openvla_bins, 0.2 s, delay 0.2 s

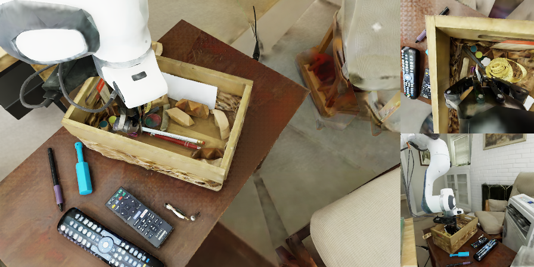R -131 -17 584, -7 53 85, 22 -82 53, 6. Camera 545, -1 -45 -89

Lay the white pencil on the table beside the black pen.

128 126 124 128 128 128 1
